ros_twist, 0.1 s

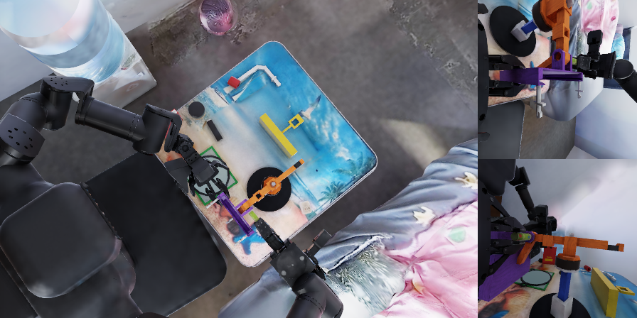R 340 -211 185, -5 100 -2, 11 -1 -99, 14. L 303 -83 125, -2 -87 -50, -100 1 2, 23. Camera 313 -153 1497, 7 9 -99, 78 -62 0

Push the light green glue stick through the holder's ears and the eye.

right_twist: {linear: {x: -0.002, y: 0.027, z: 0.000}, angular: {x: 0.00, y: 0.00, z: 0.00}}
right_gripper: {position: 0.000}
left_twist: {linear: {x: 0.000, y: 0.000, z: 0.000}, angular: {x: 0.00, y: 0.00, z: 0.00}}
left_gripper: {position: 0.000}
